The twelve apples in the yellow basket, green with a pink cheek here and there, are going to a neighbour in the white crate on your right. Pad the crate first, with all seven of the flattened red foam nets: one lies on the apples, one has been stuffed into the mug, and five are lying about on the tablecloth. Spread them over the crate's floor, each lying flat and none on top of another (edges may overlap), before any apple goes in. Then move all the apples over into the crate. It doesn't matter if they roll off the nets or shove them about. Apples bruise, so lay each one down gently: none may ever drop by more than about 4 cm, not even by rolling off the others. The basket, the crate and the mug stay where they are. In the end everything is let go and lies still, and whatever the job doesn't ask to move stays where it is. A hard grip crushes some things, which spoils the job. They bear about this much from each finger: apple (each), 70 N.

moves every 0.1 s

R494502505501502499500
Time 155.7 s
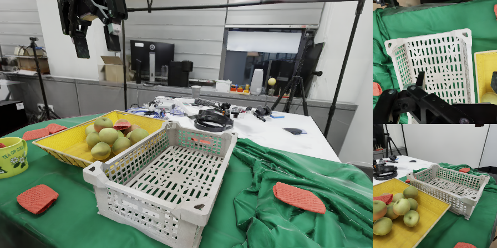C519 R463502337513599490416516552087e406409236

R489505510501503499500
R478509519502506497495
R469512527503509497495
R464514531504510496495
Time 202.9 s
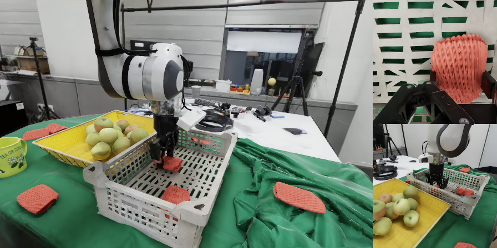C519 R489580379500600500460500408059e467430303

R502504502
R503503502500498500514
R502503502500499500509
R502503502500499500509
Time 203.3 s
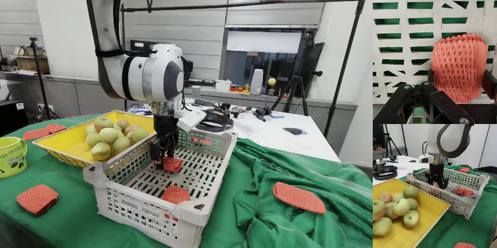C519 R489580379500600500460500408066e467430303

R502502502
R502501502
R502500502
hold
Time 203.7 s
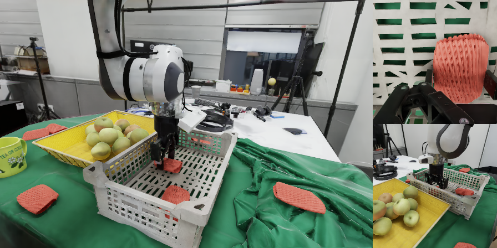C519 R489581379501600501461501408069e467430304

hold
hold
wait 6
R499488499
R499476499
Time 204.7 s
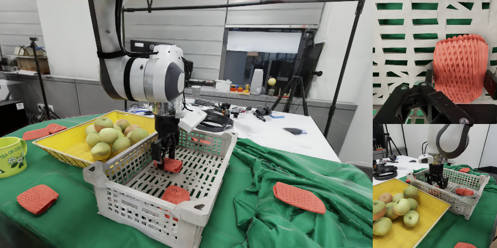C519 R490581380501600501462501408069e467430303

R514463491
R528452482
R538452474500502500506
R541458470500502500506
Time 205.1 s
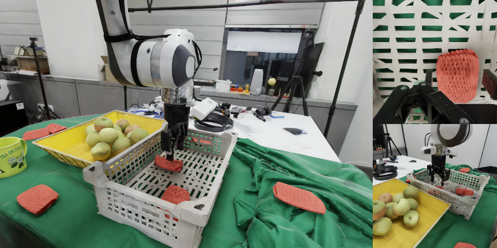C519 R499570378502600501461502408072e467426298

R536465469500502501505
R531472470
R528476471
R529477473
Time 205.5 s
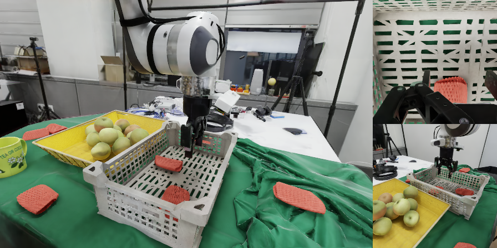C519 R512564370502600502460502408075e467422291

R531478474500501501504
R533478475
R534479476
R535480476
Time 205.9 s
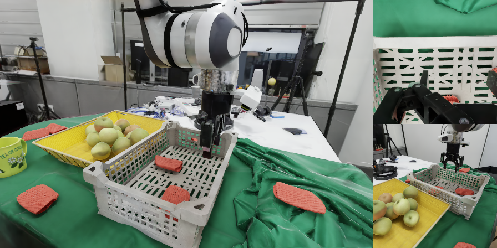C519 R524559363502600502460503408079e468421286

R536482477500502502500
R536483477
R536484477
R537486477
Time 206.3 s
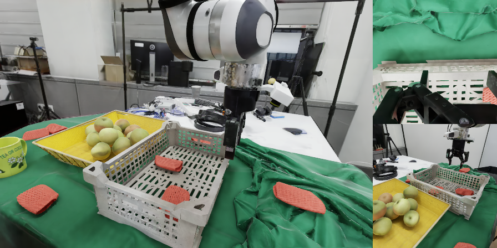C519 R536555355503600502459503409079e470421283

R538488478
R539492479501502502507
R540495480501502502507
R540497480501502502506
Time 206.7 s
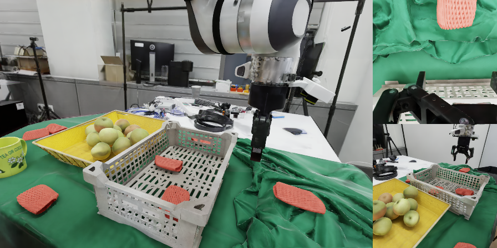C519 R549552348504600501458503409086e473422280

R539500481501502502500
R536502483502501503500
R532503486502501503500
R526504489502501503500
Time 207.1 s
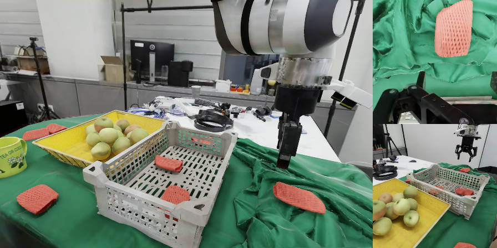C519 R560552342504600502457503410086e477425278

R519503493501501503500
R515503495501501502500
R512503496
R510503496
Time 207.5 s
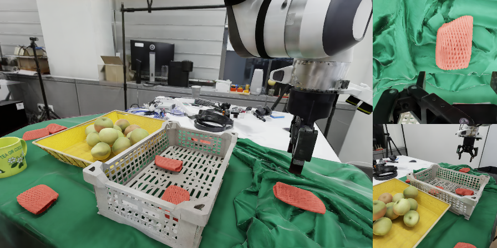C519 R565553340504600502457504410086e480428277

R509503495
R509503495
R509503495
R509502495
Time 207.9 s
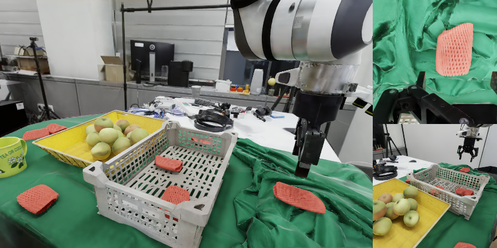C519 R567554339504600502457504410086e481429277

R507502496
R504501497
R502501498
hold
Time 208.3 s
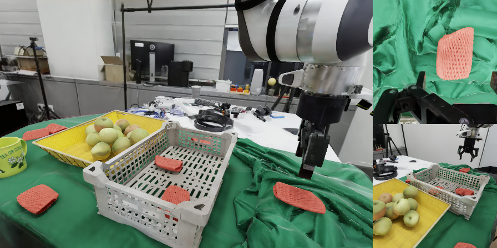C519 R569554338504600503457504410086e482430277

hold
R500499498
hold
hold
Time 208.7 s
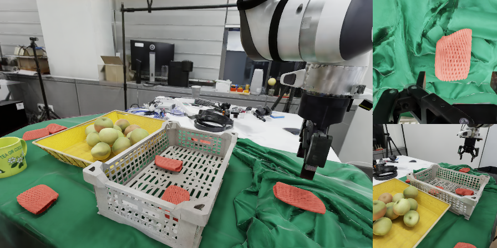C519 R569554337503600502457503410086e482430277

hold
R498500502
R498500503
R498500502
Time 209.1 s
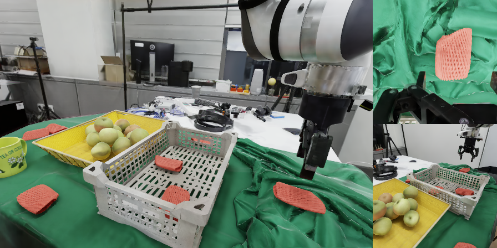C519 R569554338502600503456503410086e483430277

hold
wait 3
R500510498
R500520497500500501500
R500531497
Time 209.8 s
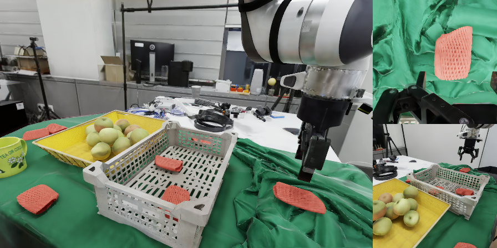C519 R568557338500600503456503410086e484431277

R502537497
R506531498
R508527499
R510522500500499497500
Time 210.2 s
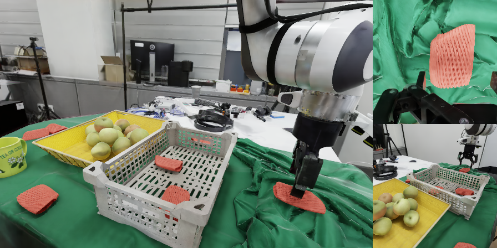C519 R566566337497600504455502411086e487435277

R510519500499499496500
R510515500499499496500
R510514500498499495500
R509512500498498495500
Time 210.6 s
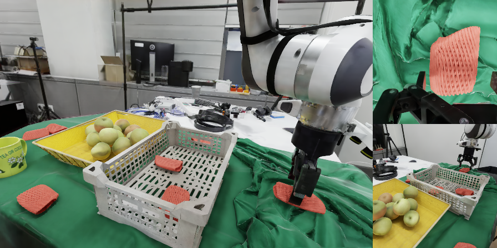C519 R567570337497600504455503411086e489438277

R509512500498498495500
R508512500498499495500
R509512500498499496500
R509512500498499496500
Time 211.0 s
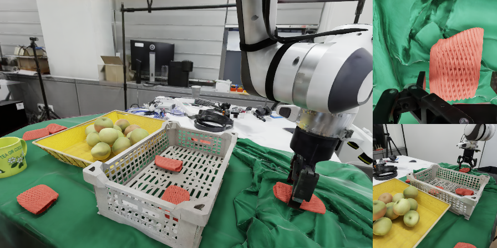C519 R567573337497600505456503410086e490440277

R509509500498499495500
R509506500498499495500
R508504500498499495500
R508502500498499495500
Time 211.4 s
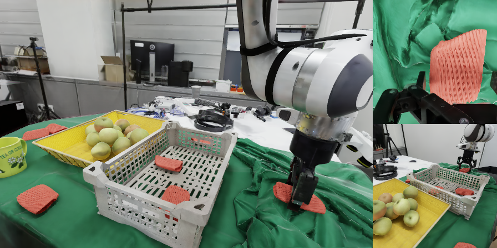C519 R567574337497600505456503410086e491441278

R508502500498499495500
R508502499498499495500
R505502499498500496500
R503502500
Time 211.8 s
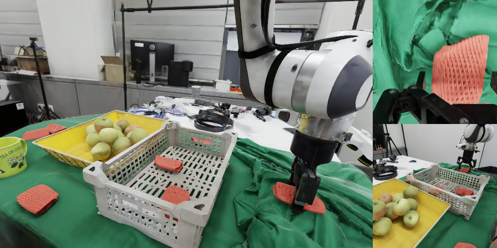C519 R569574337500600503457503410086e490441279

R501501500499501499460
R500501500500501500460
R500500499500501500460
R500500499500501500460
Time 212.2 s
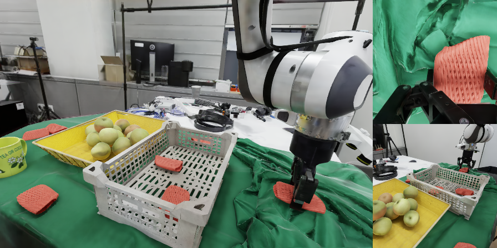C519 R570574338502600503457504410063e490441279

R498501498500500501460
R497502497500500501460
R497502497500500501460
R497502497500500501460
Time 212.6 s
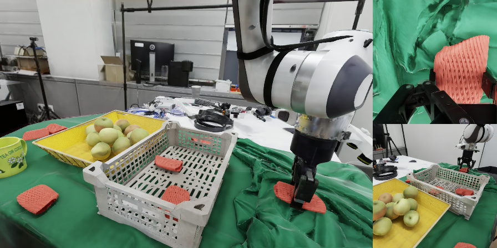C519 R570574338502600503456504410061e490441279

R497502497
R497502497
R497502498
R497502498
R497501498
R497501498
R497501498
R497501499
R497501499
R497501499
R497501500
R497501500
R497501500
R497501500
R497501500
R497501500
R497501500
R497488500
R497475500
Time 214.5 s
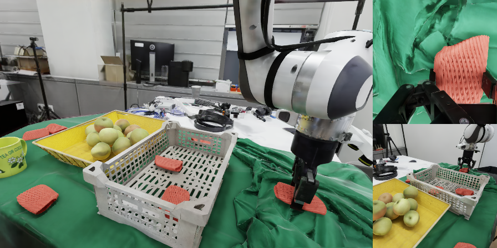C519 R569574337501600503456504410061e490440279

R497451500
R497428502499499500490
R491411507
R490425508
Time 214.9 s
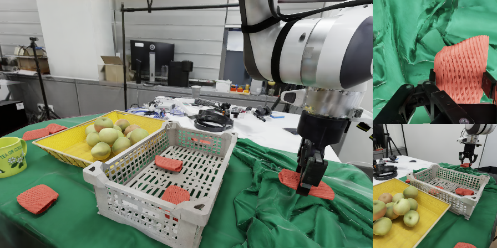C519 R569561337501600502456502410061e486434277

R482425510500498500490
R468432515
R457433521501497500490
R451443523501497500490
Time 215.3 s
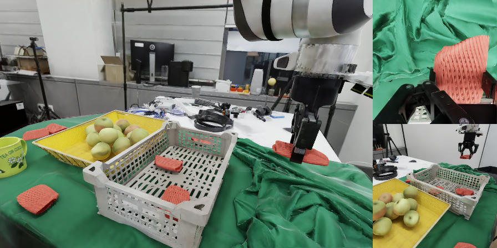C519 R562545341500600501457501410061e477425276

R448454522
R449464520
R462473515
R462479517
